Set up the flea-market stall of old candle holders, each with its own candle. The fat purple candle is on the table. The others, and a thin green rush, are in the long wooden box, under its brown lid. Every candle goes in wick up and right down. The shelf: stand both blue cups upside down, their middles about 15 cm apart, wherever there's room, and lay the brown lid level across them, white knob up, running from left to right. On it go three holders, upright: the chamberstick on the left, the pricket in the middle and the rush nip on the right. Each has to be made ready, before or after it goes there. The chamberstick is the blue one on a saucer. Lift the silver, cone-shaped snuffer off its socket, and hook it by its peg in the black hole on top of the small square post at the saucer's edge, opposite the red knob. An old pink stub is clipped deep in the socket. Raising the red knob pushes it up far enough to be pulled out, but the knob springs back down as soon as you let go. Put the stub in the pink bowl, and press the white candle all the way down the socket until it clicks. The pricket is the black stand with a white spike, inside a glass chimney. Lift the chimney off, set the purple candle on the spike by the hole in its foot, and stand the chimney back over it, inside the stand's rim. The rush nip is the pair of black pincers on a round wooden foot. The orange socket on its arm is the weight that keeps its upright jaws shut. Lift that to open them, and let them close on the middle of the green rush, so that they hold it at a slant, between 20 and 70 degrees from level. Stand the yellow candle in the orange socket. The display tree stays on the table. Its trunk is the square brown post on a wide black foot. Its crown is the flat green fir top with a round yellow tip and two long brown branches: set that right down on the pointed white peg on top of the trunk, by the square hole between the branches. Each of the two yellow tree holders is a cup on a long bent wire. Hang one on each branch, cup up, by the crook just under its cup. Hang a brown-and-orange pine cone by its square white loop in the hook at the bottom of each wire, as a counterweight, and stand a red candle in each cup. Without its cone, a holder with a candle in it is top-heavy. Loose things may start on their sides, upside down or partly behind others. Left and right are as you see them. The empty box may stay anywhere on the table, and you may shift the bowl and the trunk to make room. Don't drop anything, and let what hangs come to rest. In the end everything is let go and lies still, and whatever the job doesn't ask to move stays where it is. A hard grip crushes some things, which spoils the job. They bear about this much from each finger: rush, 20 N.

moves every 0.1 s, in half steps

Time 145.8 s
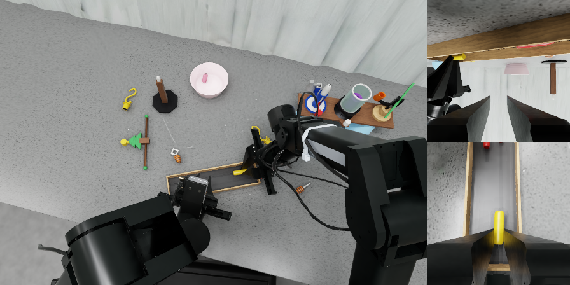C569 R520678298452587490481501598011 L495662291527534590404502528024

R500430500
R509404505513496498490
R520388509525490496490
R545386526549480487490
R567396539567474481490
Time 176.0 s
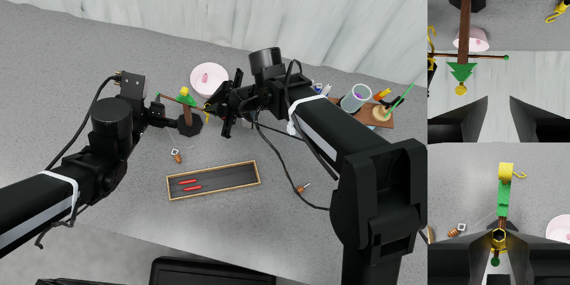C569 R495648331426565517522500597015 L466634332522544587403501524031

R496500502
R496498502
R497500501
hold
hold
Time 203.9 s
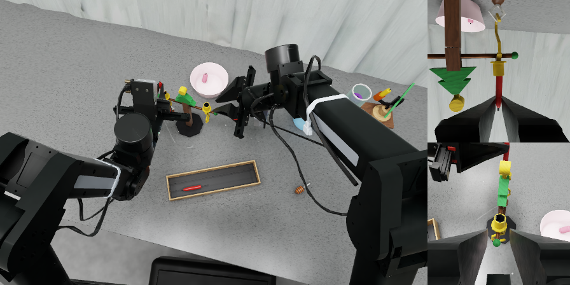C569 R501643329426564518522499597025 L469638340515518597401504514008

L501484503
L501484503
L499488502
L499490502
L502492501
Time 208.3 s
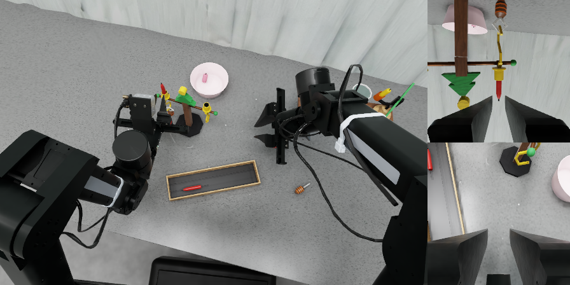C569 R529656315455588517500481598025 L469641334516515598401506515018

R610564416502448429500 L499494502
R608560410494444431500 L500494500
R601554411488444442500 L498496499
R594548411484448451500
R578540423488466470500
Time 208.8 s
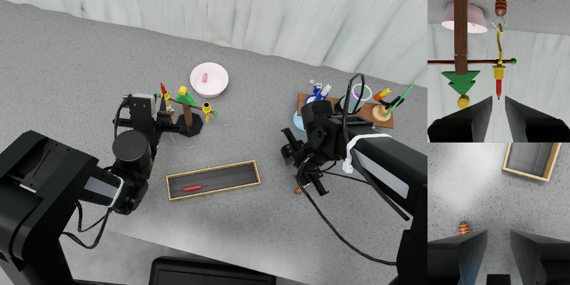C569 R551669293493600500456497590025 L468640334515514598401506515018

R564536433494480483500
R542530460500492493500
R527528478502496497500
R513516494
R507506500
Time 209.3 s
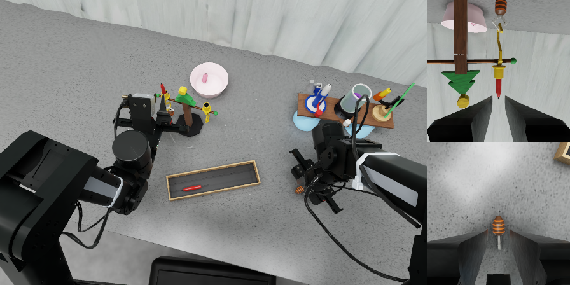C569 R558675285497600498451500587025 L468640334515514598401506515018

R504502500
hold
hold
hold
hold
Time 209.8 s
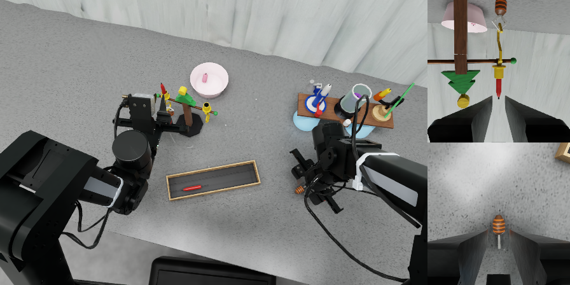C569 R559675285498600498450500587025 L468640334515514598401507515018

hold
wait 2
R498512499499498502500
R498522499498496503500
R498530499
R495532501
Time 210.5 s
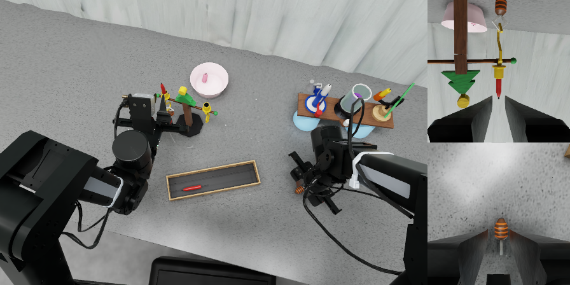C569 R559680285497600497449502586025 L468640334515514598401507515018

R495524501
R495516501
R495508504502500501474
R495502501501500503474
R495500501501500503484
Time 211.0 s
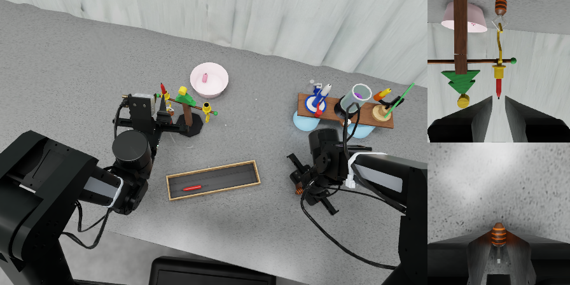C569 R559683285497600497449501586016 L468640334515514598401507515018

R495498501501500503484
R495486501501500503484
R495474501
R494448503501492505490
R490428506504482509490
R470424531510454522490
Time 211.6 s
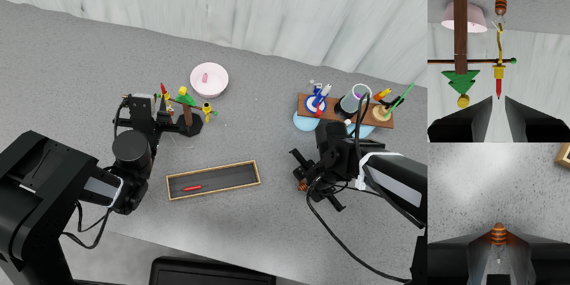C569 R558673287494600499442497581016 L468640334515514598401507515018

R448432553518430533490
R424446578528410539490
R408456590536400542490
R395466596545396542490
R391468596550398541490
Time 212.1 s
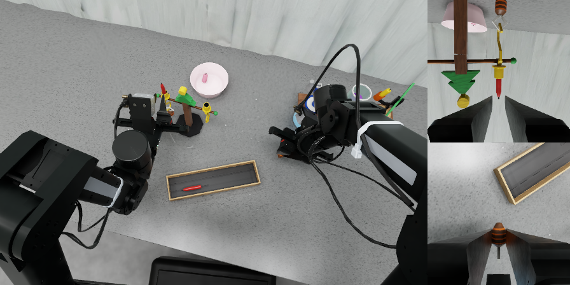C569 R541663307462592509410461520016 L468640334515514598401507515018

R390472593560398540490
R387472589567400539490
R387474582576402540490
R388474576582404541490
R396476562589410543490
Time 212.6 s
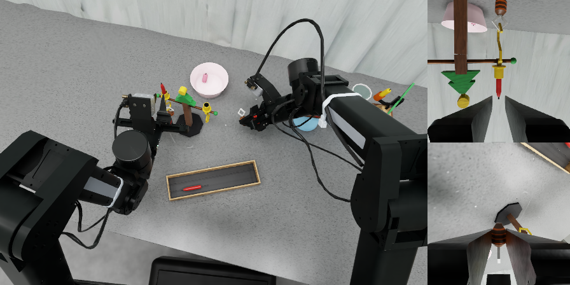C569 R518660328429570511442452434016 L468640334515514598401507515018

R402480552591414542490
R415486538590426541490
R428490525586434539490
R445496514575446535490
R456500509567456532490
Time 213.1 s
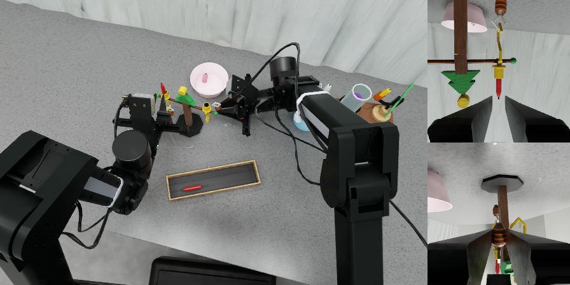C569 R503662336410544505494500400016 L468640334515514598401507515018

R466506503555464530490
R475512499547470527490
R483514497530480520490
R489514496517488515490
R492500498508492510490
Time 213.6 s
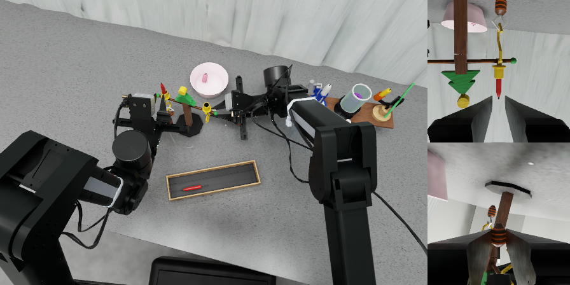C569 R499668337405533501508526404016 L468640334515514598401507515018

R492492498504494509490
R493488496500496507490
R494490494499496506490
R494490494499498506490
R494490494499498506490
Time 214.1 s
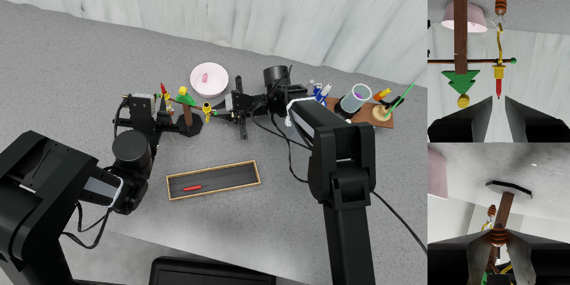C569 R499667337405532500509527404016 L468640334515514598401507515018

R495492497499498506490
R496490500
R497494498
hold
hold
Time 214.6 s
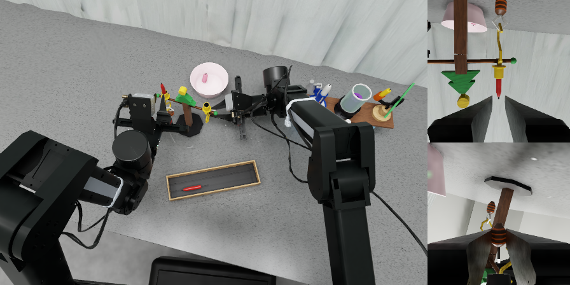C569 R499667337404529499509527404016 L468640334515514598401507515018

hold
hold
R500498500500490500490
R500498500500480500490
R501506487497484501490
R503516474491492499490
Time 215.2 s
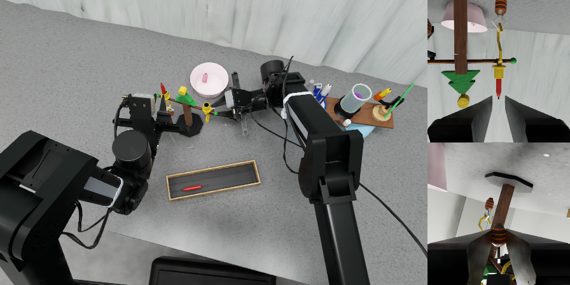C569 R498666337405529492517527405016 L468640334515514598401507515018

R501510487
R500506493
R498508492
R497502494
R497502494
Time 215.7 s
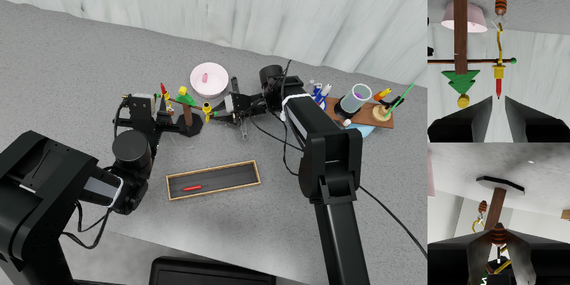C569 R498668335405529490517526405016 L468640334515514598401507515018

R497502494
R498508492
R496510491
R495510493
R495510493
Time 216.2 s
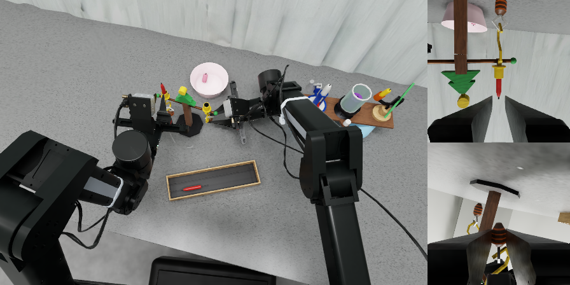C569 R497670333405529490517526405016 L468640334515514598401507515018

R498506496
R500508500
R500512500
R500512500
R501512498
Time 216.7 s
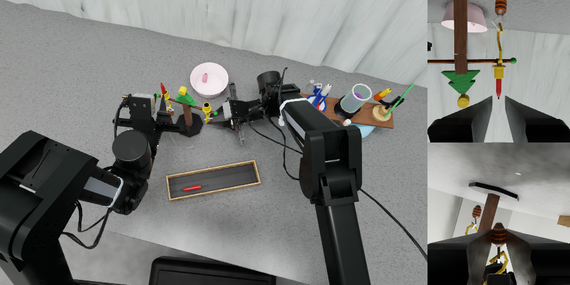C569 R497671333405529491517528405016 L468640334515514598401507515018

R501510498
R501508498
R501506498
R500504500
R501506498
R501504498
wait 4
R500502500500500500514
R500502500500500500512
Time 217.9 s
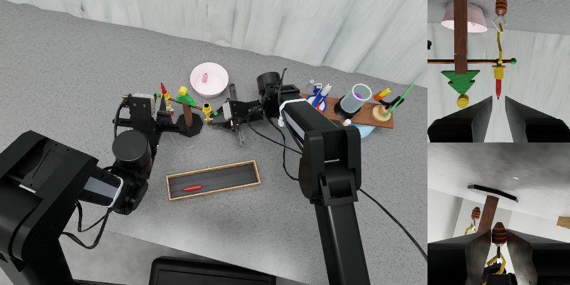C569 R497672333405529491517527405022 L468640334515514598401507515017

R500502500500500500509
hold
R506490501 L502498497493502491500
R513480501 L501496494486504485500
R521468503 L513514486469506466500
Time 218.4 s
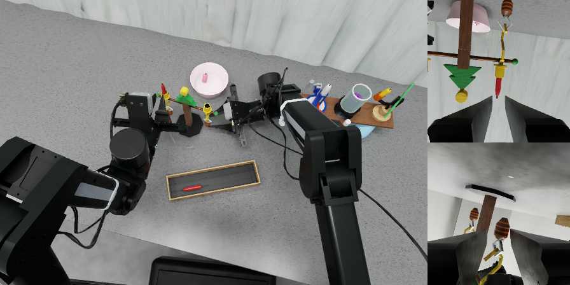C569 R498671332405529490518526405027 L469639333517518597402514515017

R528458507 L518534481455506450500
R531446507 L527566465433500433500
R533438503 L532586454420494423500
R528424500502502501500 L531598435410484420500
R523414500502504501500 L529598422407476422500
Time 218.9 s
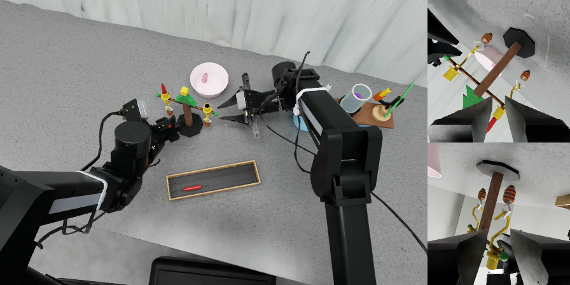C569 R505658333405529491517527405027 L475654323533553578425565487017

R526408499502508501500 L522588411405466428500
R534408497499510502500 L520578403405460433500
R559406498499514502500 L516566398404450442500
R577402494499518502500 L513558394403446448500
R592418489499522502500 L509544401406444459500
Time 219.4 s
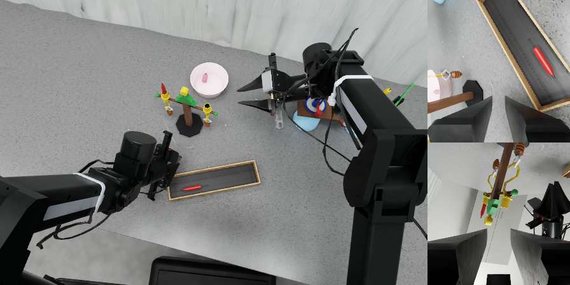C569 R517636332404529502506527404027 L480670300544580541476555420017

R595436488500522500500 L509536406409444465500
R585466489500518500500 L508526426422450475500
R574488488500512500500 L508524440431456483500
R548508489 L506522462448466490500
R528518491 L504522473459474495500
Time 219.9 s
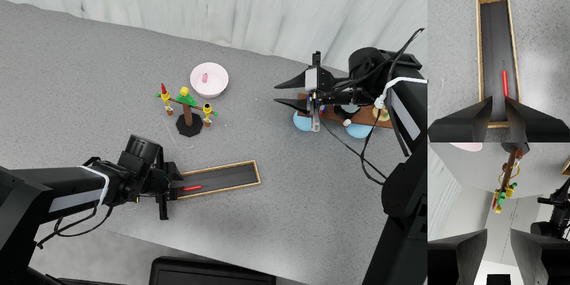C569 R535631330405529513495527404027 L482674288549586514513508401017

R509514496 L503514483476484498500
L500508488487494499500
R502494501 L499506490493498500500
R502494501 L498506492
R502494501 L496506491
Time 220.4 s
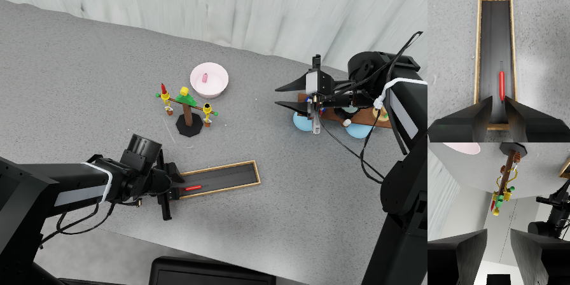C569 R536633330405529512496527404027 L483675287549586511518502402017

R503496499 L498504492
L499504495
L499502497
hold
hold
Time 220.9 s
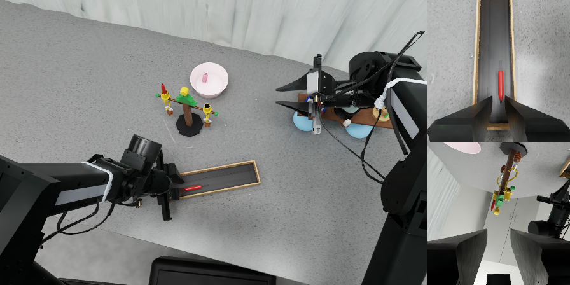C569 R536633330405529512496527404027 L482675286549587510518501402017

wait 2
L504506500
L508514502
L510518503
L510518506
L509514505
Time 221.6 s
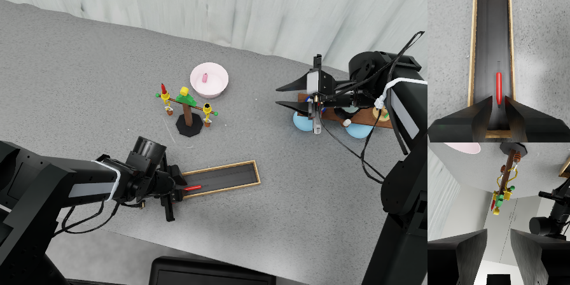C569 R536633330405529512496527404027 L484679286549587508518499402017

L507512504
L506508506
L504508505
L502506504
L501506503
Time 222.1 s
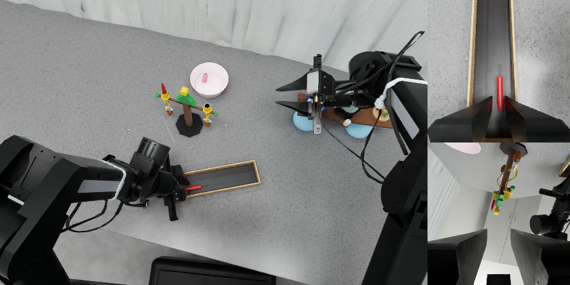C569 R536632330405529512496527404027 L486681287550586509518500402017

L499504502502498501483
L499502502502498501483
L497502501501498503492
L497502501501500503493
L497502501501500503493
L496502502
L496502502
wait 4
L499490502
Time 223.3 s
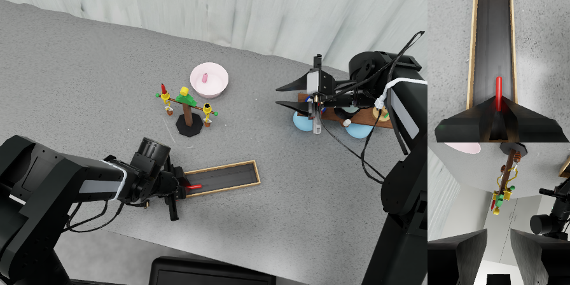C569 R536632330405529512496527404027 L486681287549586510518501402008

L500478500
L502452501504504505493
L509430501506508506493
L515414525524526530493
L519406546539540553493
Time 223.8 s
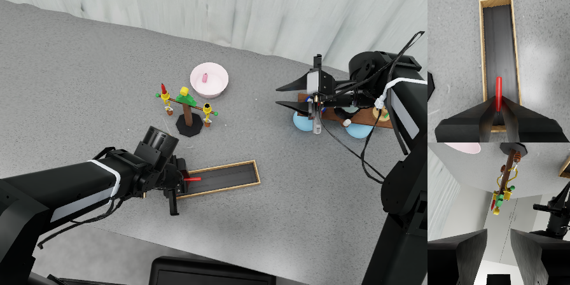C569 R536632330405529512496527404027 L487667292535592517508515401008

L520402565546548568493
L516406572545550577493
L513410577541550584493
L513416581537550587493
L513422581534548589493
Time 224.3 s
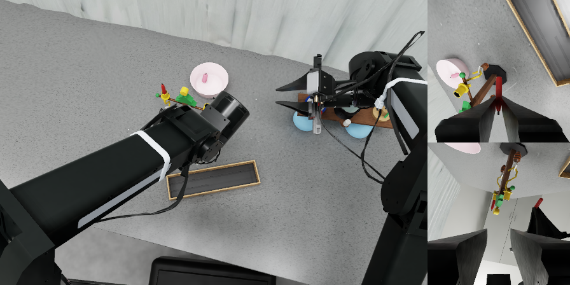C569 R536632330405529512496527404027 L493644313489587547452537421008

L513426581533546591493
L511440572529540584493
L511452564525534577493
L509476547518524564493
L509494533514520555493
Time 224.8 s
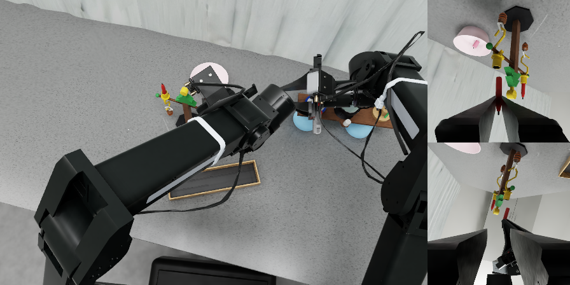C569 R536632330405529512496527404027 L496633328459557571417509445008

L506510517509512533493
L507518509504506514493
L507514504
L508508502
L506504501
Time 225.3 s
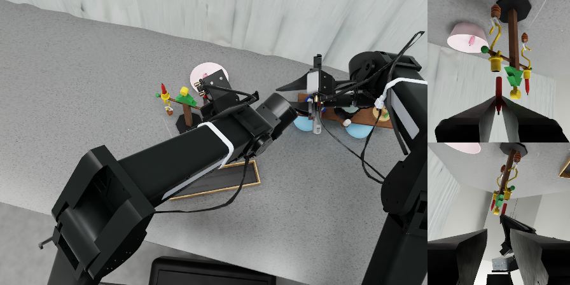C569 R536632330405528512496527404027 L496635330455550574415500448008

L506504501
L506504501
L506504501
L506504501
L504504500
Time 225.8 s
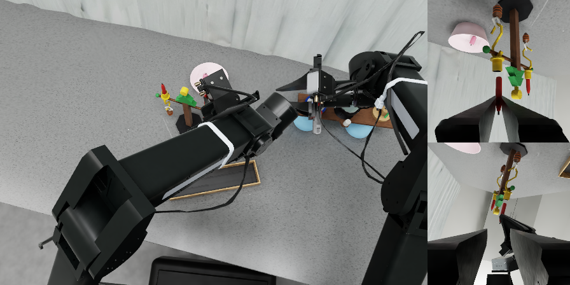C569 R536632330405528512496527404027 L496635330455550574415501448008

L503504499
hold
hold
hold
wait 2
L499498502503500499493
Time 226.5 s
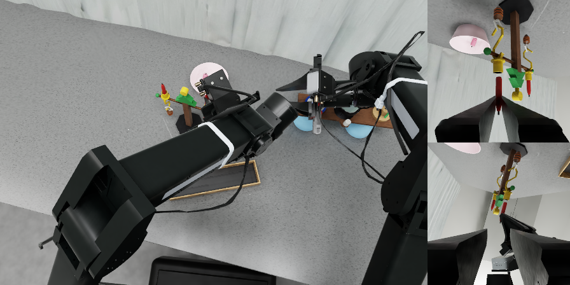C569 R536632330405528512496527404027 L496636330456550574414501448008

L499504502
L499506502
L499508502
L499512502
L499514502
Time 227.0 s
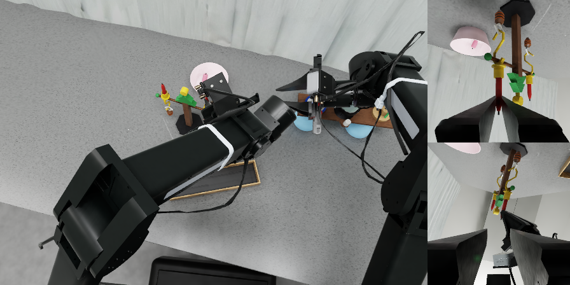C569 R536632330405528512496527404027 L497638330457550575414502449008

L499516502
L499512502
L497510501
L497506501
L499504502
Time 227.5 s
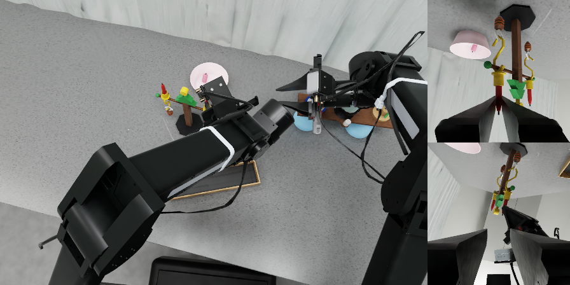C569 R536632330405528512496527404027 L497641330457550575414502449008

hold
hold
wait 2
L497500501502500501514
L497498501502500501510
L499498502500500500506
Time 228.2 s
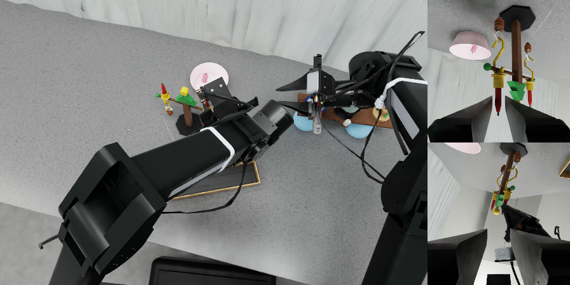C569 R536632330405528512496527404027 L497641330457550575414502449018

hold
R506490497500502500500 L500486500
R516480493500504500500 L499478497
R534468481500508500500 L499462497
R549464468498512499500 L498450499
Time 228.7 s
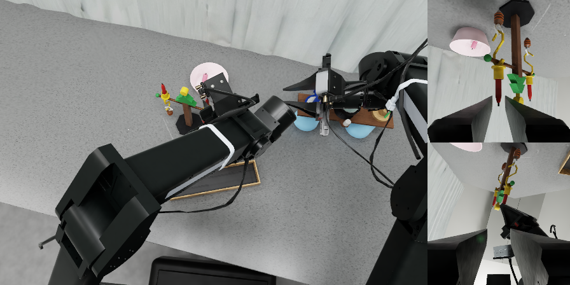C569 R540628327406529516492527404027 L497637330456550575414501449018

R568462452498516499500 L498432499
R577462440500516500500 L498420499
R580468435500516500500 L498416496
R575474435500516500500 L496420495
R563480444500514500500 L497440494
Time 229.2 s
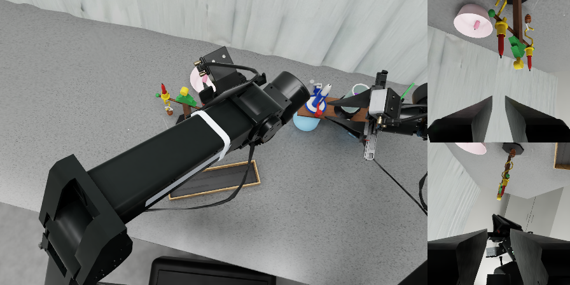C569 R559619313409528530478527406027 L497619331457550575414502449018

R552484451500512500500 L496454495
R536490463498510499500 L498474496
R525494473498508499500 L499488497
R511498485 L499494497
R504502493 L499496497
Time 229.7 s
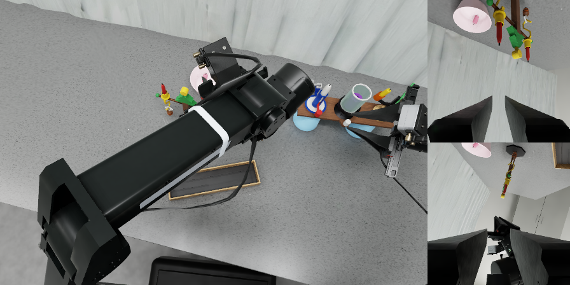C569 R566617307411527537470527409027 L496615330456550575414501449018

R498502496 L501496498
R498502496 L501494498
R499502497 L501494498
hold
hold
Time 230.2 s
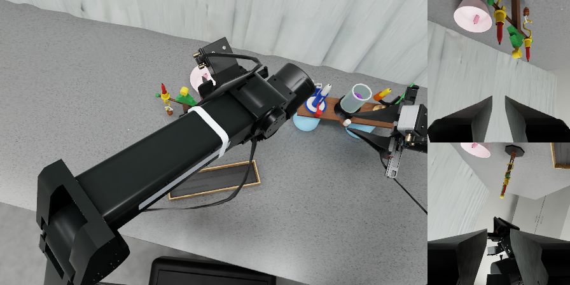C569 R566617307411528537471527408027 L497615330456550575414502449018

hold
hold
hold
hold
hold
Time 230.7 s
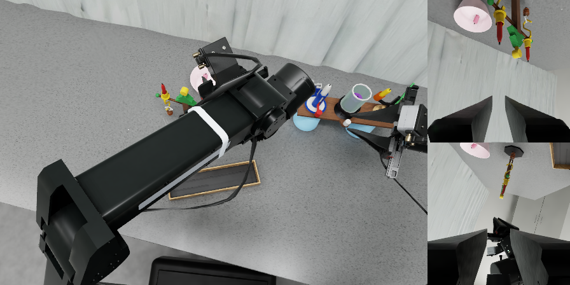C569 R566617307411528536471527408027 L497615330456550575414502449018

hold
hold
hold
hold
hold
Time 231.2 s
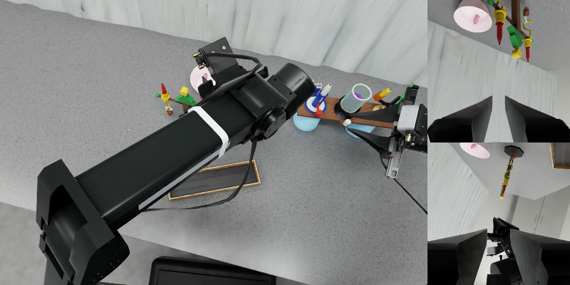C569 R566617307411528536471527408027 L497615330456550575414502449018

hold
hold
hold
